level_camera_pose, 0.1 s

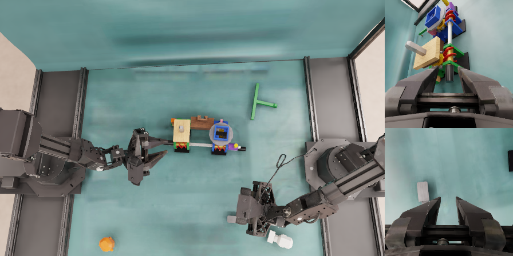R 143 971 36, -48 86 15, 17 -8 98, 25. L -104 959 217, 88 38 28, -5 66 -75, 33. Camera 1039, -1 96 28, 100 1 0
R536743259452586515517492598025 L474740304588538528495566425033

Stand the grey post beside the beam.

R547745251443581510510495599024
